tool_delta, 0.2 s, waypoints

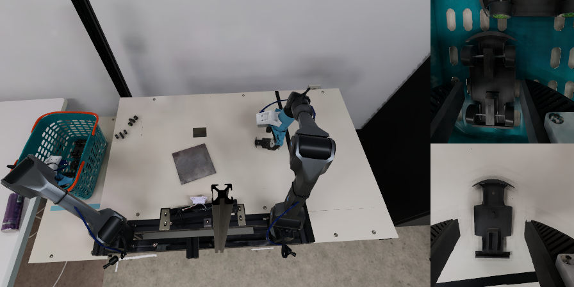R 222 873 530, -22 98 1, 9 1 100, 73. L -692 1040 395, -9 97 22, 100 9 -3, 58. Camera 1061, -1 86 50, 100 1 0

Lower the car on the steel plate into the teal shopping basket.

R500500500500500500501 L500501497500500501499
